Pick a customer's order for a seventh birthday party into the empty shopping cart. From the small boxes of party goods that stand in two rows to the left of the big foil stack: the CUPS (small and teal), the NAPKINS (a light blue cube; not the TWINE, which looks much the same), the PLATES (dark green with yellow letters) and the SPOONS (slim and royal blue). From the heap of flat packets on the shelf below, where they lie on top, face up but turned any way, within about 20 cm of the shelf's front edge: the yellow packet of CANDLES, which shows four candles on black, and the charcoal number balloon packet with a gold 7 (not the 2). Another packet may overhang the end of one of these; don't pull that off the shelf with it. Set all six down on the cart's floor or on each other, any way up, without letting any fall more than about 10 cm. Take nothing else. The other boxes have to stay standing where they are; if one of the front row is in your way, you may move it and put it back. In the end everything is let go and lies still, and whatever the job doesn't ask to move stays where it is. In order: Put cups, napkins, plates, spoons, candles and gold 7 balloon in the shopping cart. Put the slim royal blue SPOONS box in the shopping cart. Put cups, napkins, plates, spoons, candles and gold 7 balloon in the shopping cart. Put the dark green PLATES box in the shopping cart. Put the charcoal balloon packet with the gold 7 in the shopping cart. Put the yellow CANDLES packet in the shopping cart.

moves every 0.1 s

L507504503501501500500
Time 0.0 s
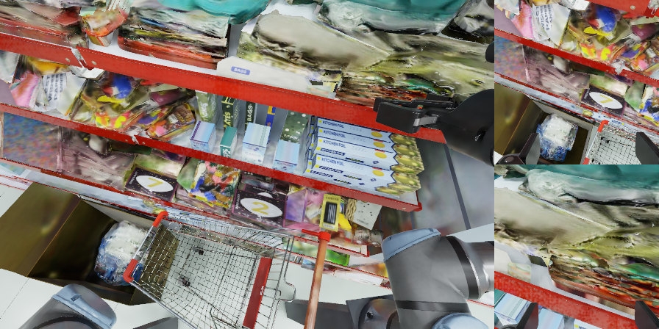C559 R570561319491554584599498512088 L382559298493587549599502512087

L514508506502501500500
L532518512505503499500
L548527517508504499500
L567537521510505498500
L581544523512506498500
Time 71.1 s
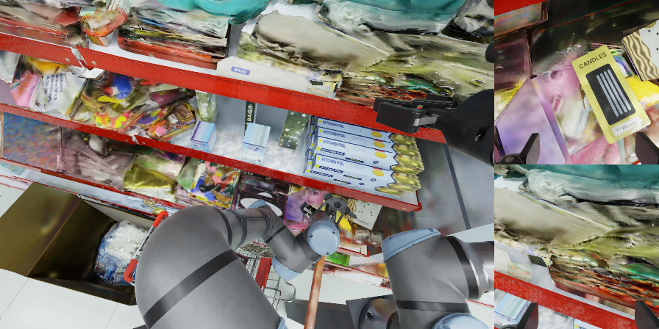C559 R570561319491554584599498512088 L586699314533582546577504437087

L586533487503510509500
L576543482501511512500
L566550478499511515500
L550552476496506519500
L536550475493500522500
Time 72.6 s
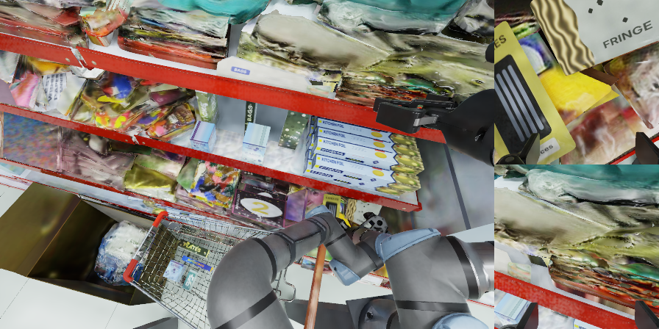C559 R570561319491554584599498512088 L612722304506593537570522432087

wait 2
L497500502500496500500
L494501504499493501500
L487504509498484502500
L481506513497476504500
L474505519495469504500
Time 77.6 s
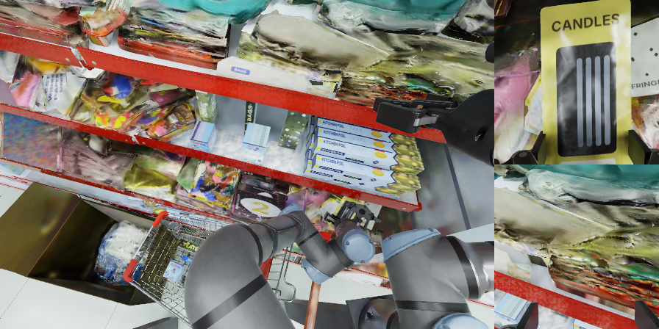C559 R570561319491554584599498512088 L604706311531583546583500444074

L406468519499502502490
L402475515498503503490
L398480506498507506490
L394484499498511508490
L393492487498517511490
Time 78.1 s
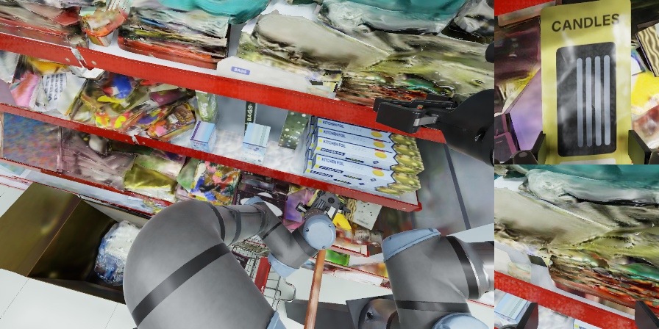C559 R570561319491554584599498512088 L574698315529585543580502440074

L392499476497522513490
L394509466496527514490
L397517458496530515490
L400524453496533514490
L402530450496534514490
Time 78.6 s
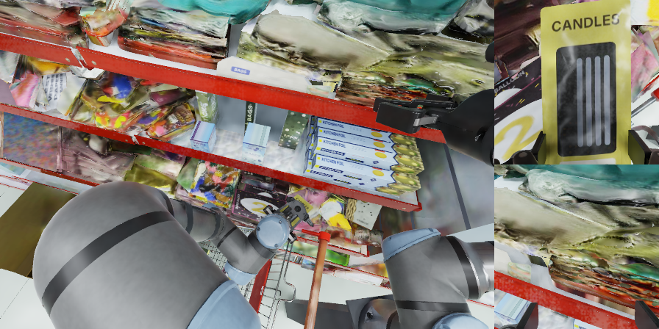C559 R570561319491554584599498512088 L543701306527591532560510420074

L405536449496535513490
L407541449496536513490
L410550451496536512490
L413557454496536512490
L418569460495533512490
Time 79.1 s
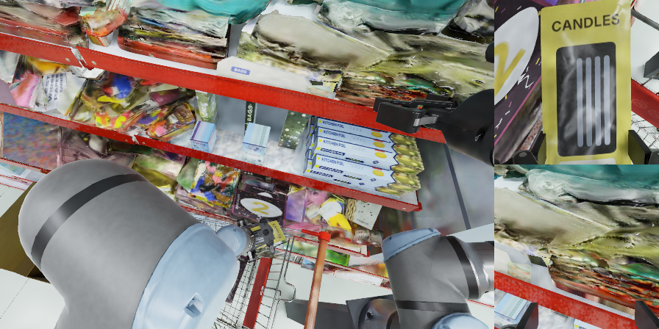C559 R570561319491554584599498512088 L516714291524595519525513404074

L422576466495531512490
L429584473495527512490
L434590479495524511490
L445597480496522509490
L454602481496520508490
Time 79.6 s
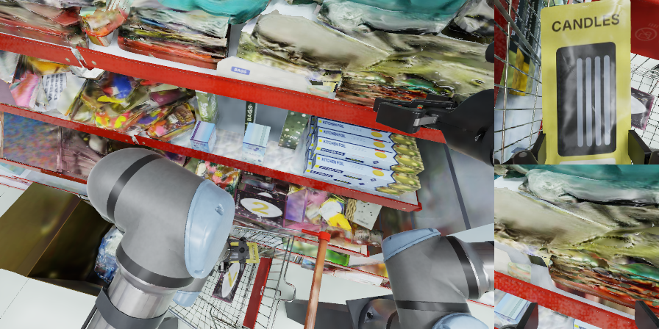C559 R570561319491554584599498512088 L495739284516598509496510401074

L467606479496520506490
L476609476496519504490
L484610473496519503490
L489611471496519502490
L492611470495518502490
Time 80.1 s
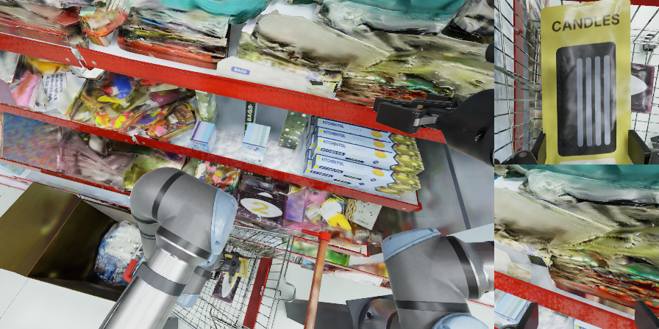C559 R570561319491554584599498512088 L489771278513599502476505403074

L494612469495518502490
L495608472495515502490
L496605474496514502490
L496594480497510501490
L497584486498506501490
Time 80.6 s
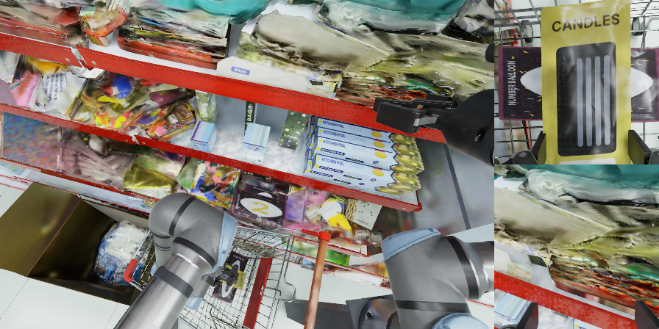C559 R570561319491554584599498512088 L487802271511599497461501408074

L497567490498504500490
L498552493
L498534495499501500514
L498521496499500500513
L498512497500500500514
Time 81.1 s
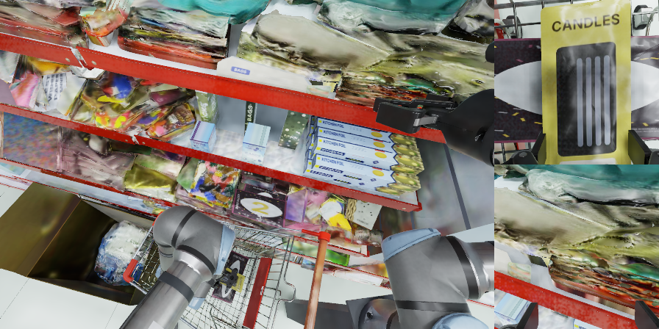C559 R570561319491554584599498512088 L487817270511599496459500409076

L498507497500500500513
L498504497500500500510
L499503498
L499502498
hold
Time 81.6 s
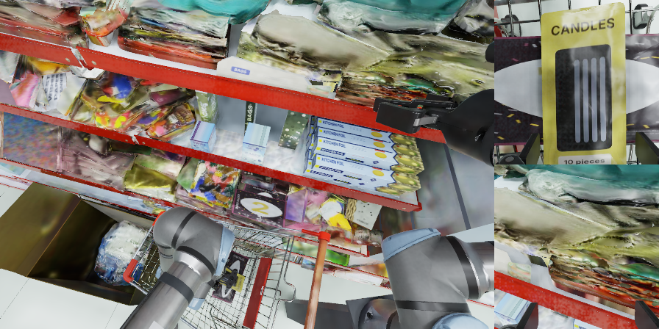C559 R570561319491554584599498512088 L487818269511599496459500409087

hold
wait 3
L499491501
L498483501
L496463503
L495445505
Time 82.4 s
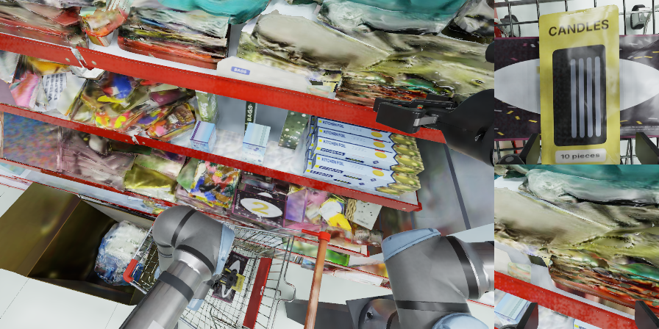C559 R570561319491554584599498512088 L486815268511599495459500409087

L493425507500499501500
L491411508
L489400509501499502500
L487394509
L486390509502499502500
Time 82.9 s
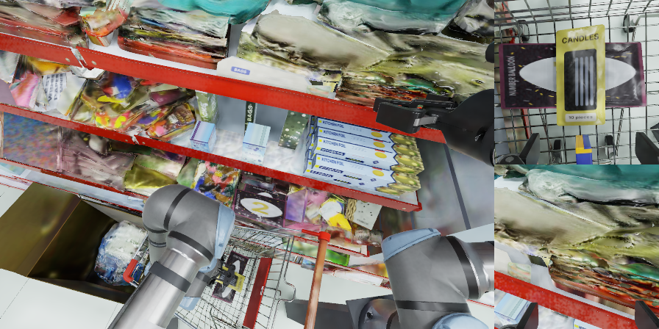C559 R570561319491554584599498512088 L483789271509599496460500408087

L486388509
L486387509502499502500
L486387509502499502500
L485387507501498502500
L484388506
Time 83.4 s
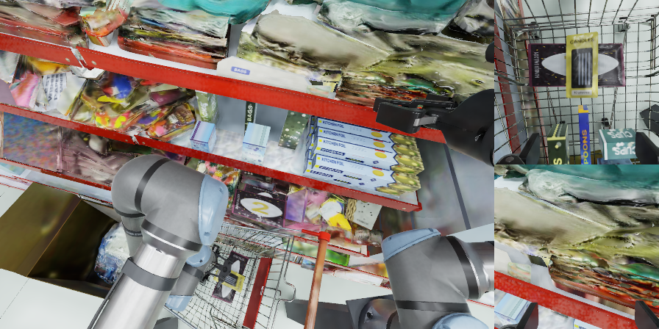C559 R570561319491554584599498512088 L479755274508600497461501408087

L484394503500498502500
L484400500
L486418498
L489435496
L492457497
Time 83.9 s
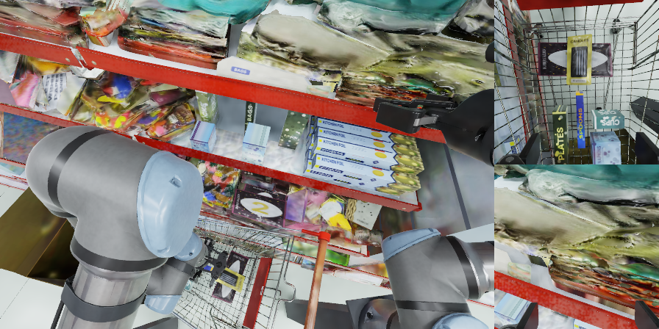C559 R570561319491554584599498512088 L475728274506600497462500407087

L495474498
L497486499
L499493500
L499496500
hold
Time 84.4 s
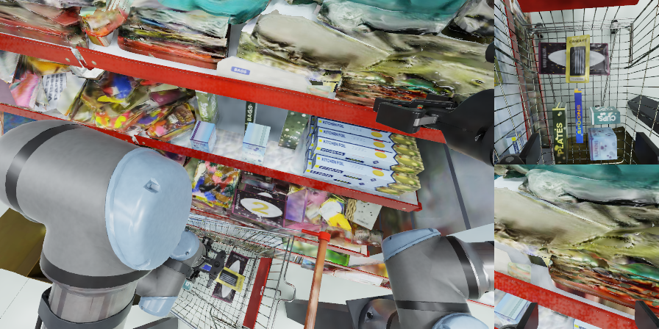C559 R570561319491554584599498512088 L474723273506600497462500407087

hold
hold
hold
hold
hold
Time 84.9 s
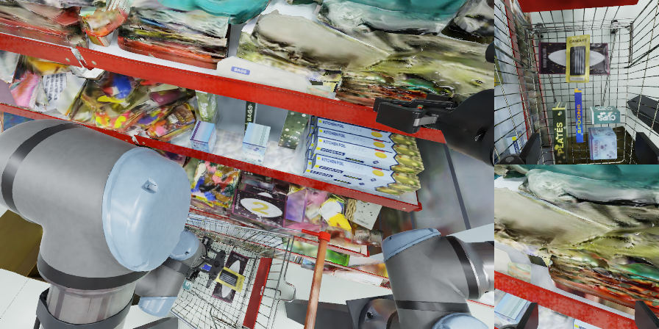C559 R570561319491554584599498512088 L474723274506600497462500407087

hold
hold
hold
hold
hold
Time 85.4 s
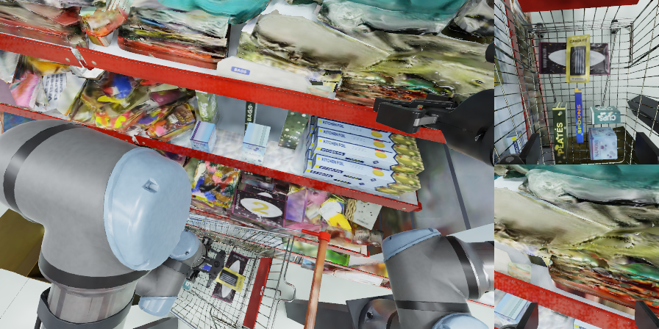C559 R570561319491554584599498512088 L474723274506600497462500407087

hold
hold
hold
hold
hold
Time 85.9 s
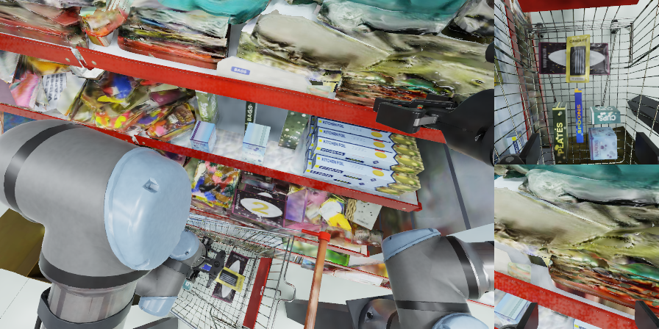C559 R570561319491554584599498512088 L474723274506600497462500407087

done
